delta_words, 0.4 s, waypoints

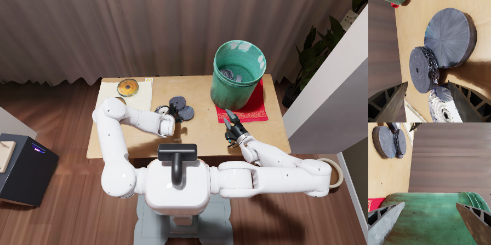R 208 1047 609, -46 7 89, -3 -100 7, 78. L -82 1165 713, 16 61 78, -8 79 -60, 58. Camera 1238, -2 88 47, 100 2 0

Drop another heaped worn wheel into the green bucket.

R right 0 tipaway 0 open 1 L right 3 down 29 away 40 ccw 6 tipleft 1 open 1
